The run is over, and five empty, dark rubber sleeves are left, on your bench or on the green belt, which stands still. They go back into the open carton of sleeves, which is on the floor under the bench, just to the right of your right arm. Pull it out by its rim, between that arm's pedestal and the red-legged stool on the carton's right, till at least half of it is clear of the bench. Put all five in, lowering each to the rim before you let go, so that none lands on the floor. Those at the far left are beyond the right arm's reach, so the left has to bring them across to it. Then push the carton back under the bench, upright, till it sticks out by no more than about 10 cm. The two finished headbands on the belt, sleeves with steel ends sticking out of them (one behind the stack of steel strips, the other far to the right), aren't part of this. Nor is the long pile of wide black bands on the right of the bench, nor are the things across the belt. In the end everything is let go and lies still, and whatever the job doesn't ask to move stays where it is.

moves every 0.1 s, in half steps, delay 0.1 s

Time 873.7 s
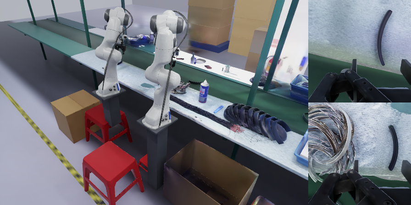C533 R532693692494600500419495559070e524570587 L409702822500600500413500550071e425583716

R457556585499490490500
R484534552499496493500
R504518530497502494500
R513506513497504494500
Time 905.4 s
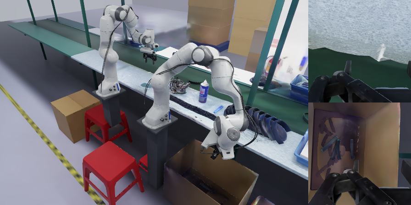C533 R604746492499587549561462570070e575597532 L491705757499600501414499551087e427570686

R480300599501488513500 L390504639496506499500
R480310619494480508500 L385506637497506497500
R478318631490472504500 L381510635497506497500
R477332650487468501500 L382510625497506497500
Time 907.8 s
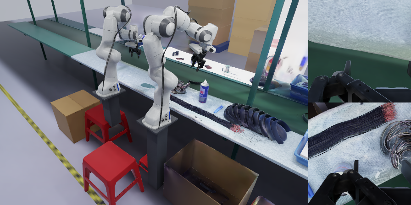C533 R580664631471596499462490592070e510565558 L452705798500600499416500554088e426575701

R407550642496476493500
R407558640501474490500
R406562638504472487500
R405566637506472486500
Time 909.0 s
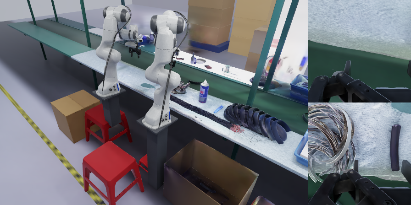C533 R532694693494600500419495559070e524570588 L452705798500600499416500554088e426575701

R457552585499490490500
R484532555499498493500
R504516533499502493500
R514504517499504493500
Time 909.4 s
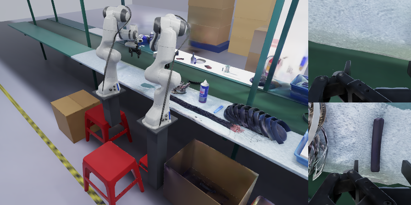C533 R523701704496600500414497551070e528576600 L452705797500600499416501554088e426575701

R516500507497504492500
R514500503497506492500
R514502500496506493500
R510502499497504494500
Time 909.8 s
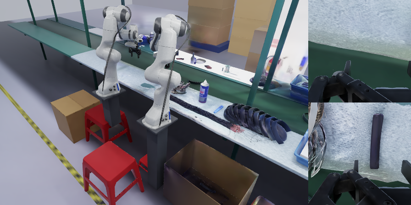C533 R523701706498600501414497552070e529577601 L452705797500600499416501554088e426575701

R506502497
R503500497
hold
hold
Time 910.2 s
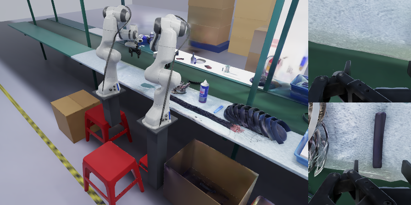C533 R524702706500600500415500553070e529577602 L452705797500600499416501554088e426575701

hold
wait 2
R496516499
R490534499
R480578497500500500492
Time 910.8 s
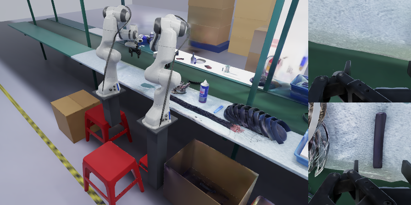C533 R524702705500600499415500553070e529578603 L452705797500600499416501554088e426575701

R472618500501500501492
R473636501501500501494
R479640501
R487612504
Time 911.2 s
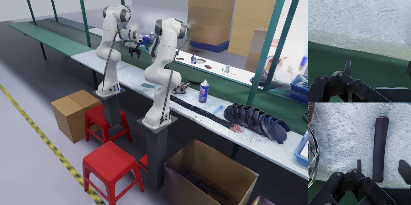C533 R521717705501600498415502553062e530582609 L452705797500600499416501554088e426575701

R493580507
R497548511506502503500
R499526513507502501500
R499512513507500501500
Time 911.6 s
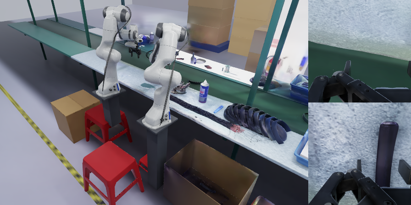C533 R520731704500600497415502553062e532589616 L452705797500600499416501554088e426575701

R497504511
R496500510
R496498510
R497500508504500501460
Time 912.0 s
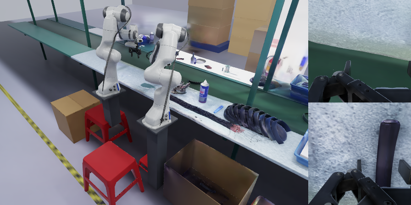C533 R521732704500600498415501553062e532590617 L452705797500600499416501554088e426575701

R497502506503500500460
R499504501503500500460
R499504499501500501460
R503500492500502500462
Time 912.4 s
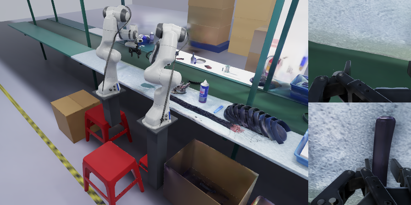C533 R520731706500600500415500553033e532590617 L452705797500600499416501553088e426575701

R503502492499502501472
R503498489499502501478
R503496489499500501478
R501498487499500501478e501502501
R501498487e501502501
R501498487e501502501
R501498487e501502501
R503498489e501502501
R503496489e501502501
R501498487
R501480487
R500462489
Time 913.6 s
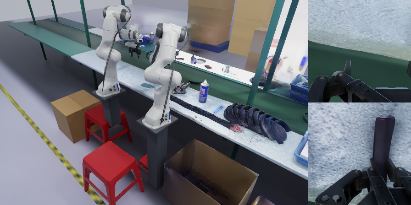C533 R520731706500600500415500553022e532589616 L452705797500600499416501553088e426575701

R501412490
R500366492
R517334469497502503490
R536320445497506503490
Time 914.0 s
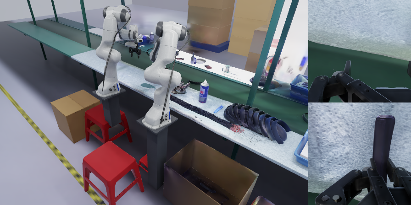C533 R521721706499600500416499554022e531584611 L452705797500600499416501553088e426575701

R564338408496516507490
R584362383494522511490
R597384365493526516490
R598396360493526516490
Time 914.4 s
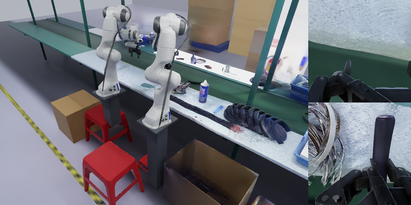C533 R532699695495600498423497563022e527573594 L452705797500600499416501554088e426575701

R595402360493528516490
R593402363493528516490
R588402367494528517490
R587402369494528517490
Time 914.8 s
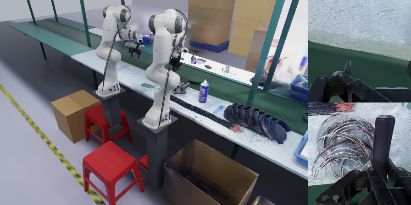C533 R550686674487599494435496576022e521567577 L452705797500600499416500554088e426575701

R585406370494530517490
R585410370493530518490
R584416372494530517490
R585420373497530517490
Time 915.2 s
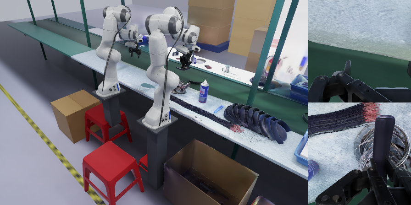C533 R566674652478597492451496587022e515565566 L452705797500600499416500554088e426575701

R587428372503528514490
R590434369507526510490
R590446363508526509490
R587460355508526506490
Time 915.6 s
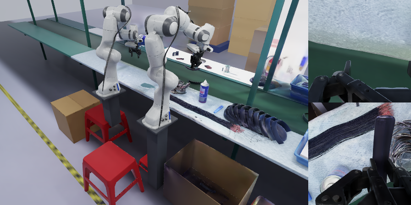C533 R581665631470595497468493595022e512565559 L452705797500600499416500554088e426575701

R577482345508526506490
R567498341507524507490
R553516335507522507490
R545526335507522507490
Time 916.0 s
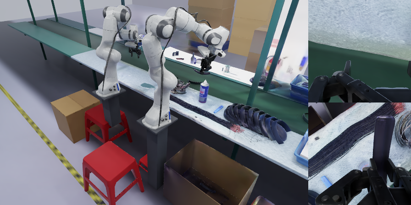C533 R594664607467594507485488598022e510565555 L452705797500600499416500554088e426575701

R535536333506524503490
R530542335507528499490
R528550335507532493490
R523554336510534490490
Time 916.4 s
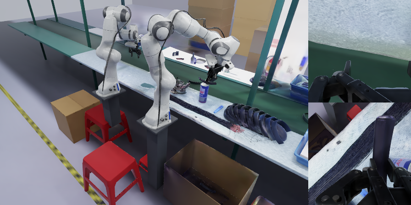C533 R599671580466593516502484599022e510566552 L452705797500600499416500554088e426575701

R519558335509534489490
R516560335510534490490
R516562335509532492490
R516568332507530493490
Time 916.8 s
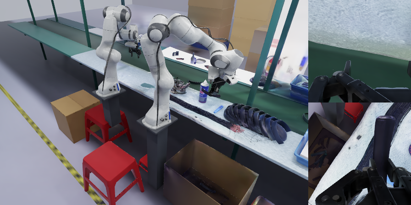C533 R600680555474592528522478595022e510566549 L452705797500600499416500554088e426575701

R516578332507530496490
R518586333508530497490
R522598340511532500490
R528608337510534501490
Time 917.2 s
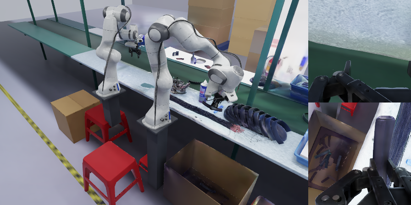C533 R598692532483591538539471587022e518566548 L452705797500600499416500554088e426575701

R530626343510534504490
R529642347510534507490
R528662360507528507490
R525676371504520507490
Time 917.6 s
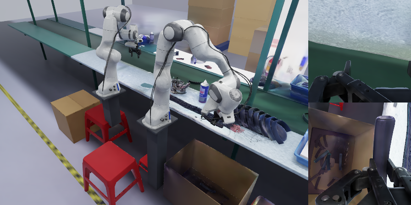C533 R598708512494587549558463573022e542571547 L452705797500600499416500554088e426575701

R525688397501510504490
R526694415499504499490
R527700434497500494490
R527700445497500492490
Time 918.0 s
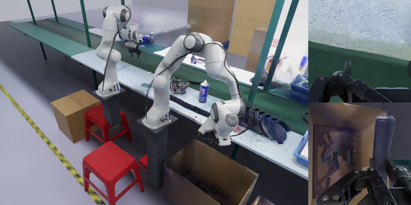C533 R597734499497586551566463566022e568588539 L452705797500600499416500554088e426575701

R527702459497500489490
R527702468497502489490
R527704482497502489490
R527704490497502489490
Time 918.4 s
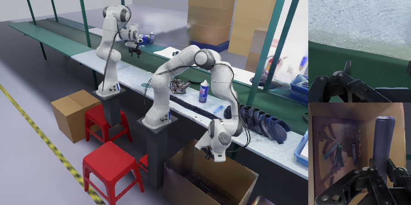C533 R596762496502587550567462564022e580607529 L452705797500600499416500554088e426575701

R528704500499500487490
R527704504497500486490
R527686504497502486490
R527668504497502486490
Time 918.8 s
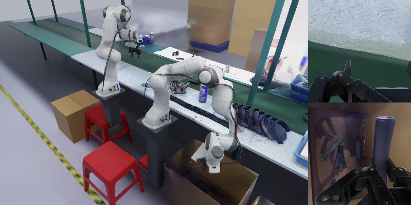C533 R596789498506587550568460562022e585628521 L452705797500600499416500554088e426575701

R528636500497500489490
R531610494497500489490
R533582493497500489490
R534562492497500489490
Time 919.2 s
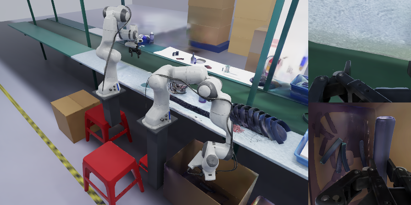C533 R595808500508586550568459561022e585644516 L452705797500600499416500554088e426575701

R530548493496498490490
R527542493497498492490
R525532494497498492490
R525526494497498492490
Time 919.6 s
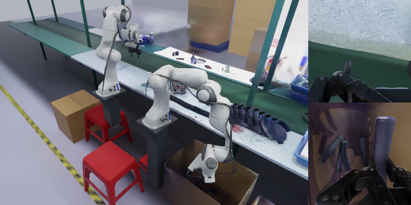C533 R596813500509587549568458560022e584649515 L452705797500600499416500554088e426575701

R524520496497498492490
R524516496497498492490
R524518496499498493540
R521520496499498493540
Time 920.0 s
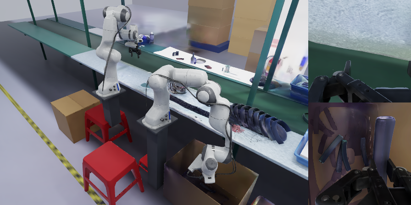C533 R597814500510587549568458561022e584650515 L452705797500600499416500554088e426575701

R517520497499498493540
R513516499499498496538
R513514499499498496528
R513510499499498496519
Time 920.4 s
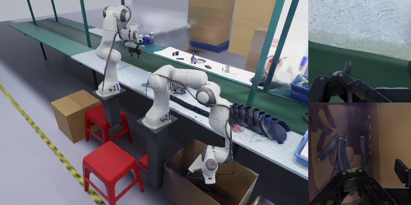C533 R597815499511587549567458561055e584652515 L452705797500600499416500554088e426575701

R514510497499498496509
R510508499
R507506499
R503504500
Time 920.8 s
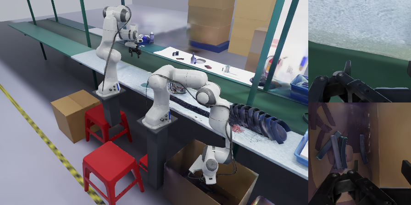C533 R599816499511587548566457562070e584652515 L452705797500600499416500554088e426575701

hold
hold
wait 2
R496482496500508503500
R492466491500516506500
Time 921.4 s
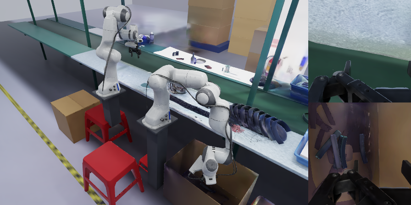C533 R599817499512587548566457562070e584653515 L452705797500600499416500554088e426575701

R479424482503534514500
R466382472504552521500
R441360446507568527500
R420352430510580530500
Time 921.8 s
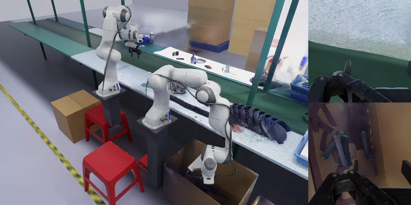C533 R597811494514588545577461551070e583648513 L452705797500600499416500554088e426575701

R394382413513582527500
R380414405515582524500
R375448399517580523494
R375468396518578521494
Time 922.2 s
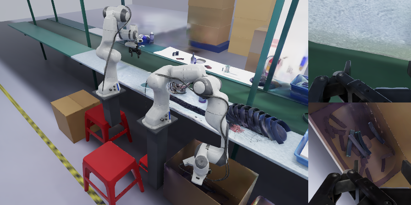C533 R582797478520589540594472517069e577636507 L452705797500600499416500554088e426575701

R386500399520580523495
R400528399521582524500
R444586435523578523500
R482636470523572523500
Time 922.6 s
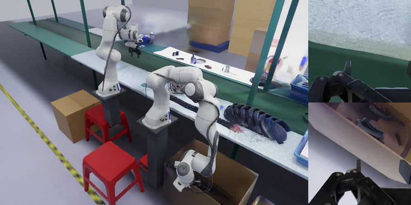C533 R563797461527589536595481475063e567639497 L452705797500600499416500554088e426575701

R520674506523566520500
R542692526523560520500
R551686534518552518500
R555672533514544517500
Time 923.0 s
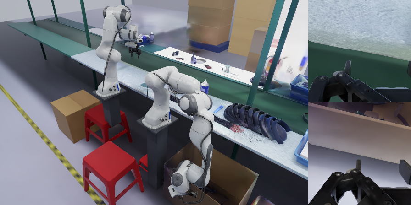C533 R564818461532588535583492444063e562657494 L452705797500600499416500554088e426575701

R548628526508530511500
R542590517504520507500e477582517
R528548503501512504500e482544507
R518520493503508503500
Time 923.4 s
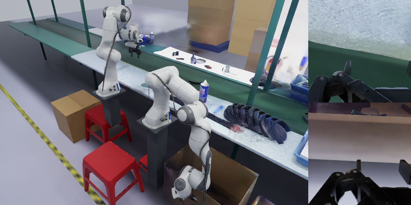C533 R570838468533588534574498433063e560675497 L452705797500600499416500554088e426575701

R506502489503504503500
R500498489
R499498496504502504500
R497498503506500506500
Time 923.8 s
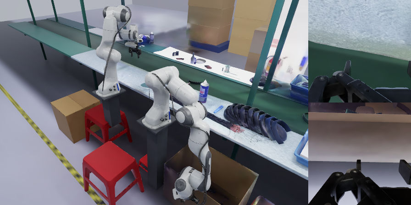C533 R572839466534588532573497431063e559677498 L452705797500600499416500554088e426575701

R499500504504500504500
R500500506
hold
hold
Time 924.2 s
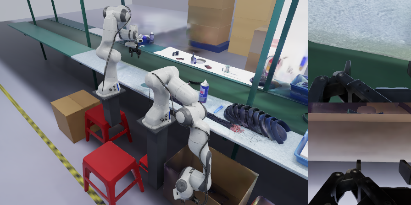C533 R572839466533588533573499431063e558677497 L452705797500600499416500554088e426575701

hold
R504500507
R510500513
R515500518
R520500523
